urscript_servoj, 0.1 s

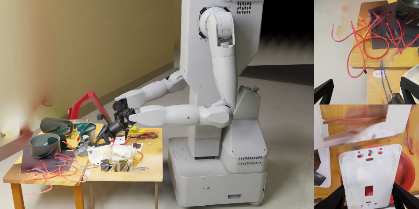R joints -12 -9 34 75 69 -35 79, 494 -46 29, -1 1 -100, 100 -10 -1, 61. L joints -6 9 0 -98 0 37 4, 599 276 175, 81 0 -59, -8 -99 -11, 89. Torso joints -558. Base. Camera 459 1784 908, -9 -93 -34, -99 10 0
servoj([-0.2131, -0.1595, 0.5852, 1.3160, 1.2079, -0.6046, 1.3807]) # right
rq_move(83) # right
servoj([-0.1094, 0.1653, -0.0040, -1.7025, 0.0075, 0.6466, 0.0690]) # left
rq_move(2) # left
set_torso([-0.558])
set_base([0.000, 0.000, 0.0000])

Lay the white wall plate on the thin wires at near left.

servoj([-0.2073, -0.1668, 0.5651, 1.3907, 1.2363, -0.6078, 1.4333]) # right
rq_move(198) # right
servoj([-0.1428, 0.1987, -0.0127, -1.7194, 0.0253, 0.6158, 0.1243]) # left
